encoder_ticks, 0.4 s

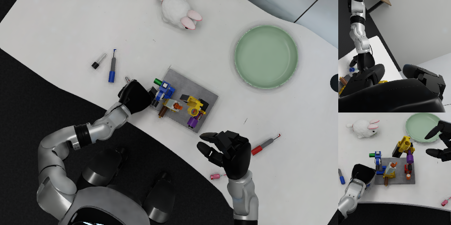R joints -45 -76 48 -6 38 -32 -18, 294 -90 321, 4 97 -22, 49 17 85, 30, tips -10 55 135, -11 94 132, -47 33 64. L joints -21 35 -45 1 63 25 -18, 319 126 18, 8 11 -99, 87 -49 1, 31, tips 6 62 125, 9 102 132, 44 39 55. Camera 242 -26 1392, 6 4 -100, 50 -87 0
1534,1180,2590,1978,2485,1680,1839,30,-10,55,135,-11,94,132,-47,33,64,1807,2445,1540,2060,2767,2332,1848,31,6,62,125,9,102,132,44,39,55

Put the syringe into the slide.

1534,1180,2590,1978,2485,1680,1839,36,-10,55,135,-11,93,132,-47,33,64,1810,2433,1535,2082,2761,2325,1863,28,6,61,125,9,102,132,44,39,55
